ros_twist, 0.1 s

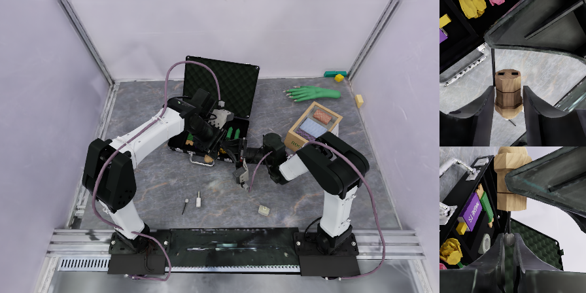R 315 27 106, 12 99 -11, 19 9 98, 10. L 281 64 122, 7 -43 -90, -67 -69 28, 30. Camera -112 15 859, 49 3 -87, 1 -100 -3

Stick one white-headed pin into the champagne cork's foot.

right_twist: {linear: {x: -0.019, y: 0.017, z: 0.005}, angular: {x: 0.00, y: 0.00, z: 0.05}}
right_gripper: {position: 0.000}
left_twist: {linear: {x: 0.008, y: -0.006, z: 0.005}, angular: {x: -0.06, y: -0.06, z: -0.02}}
left_gripper: {position: 0.000}
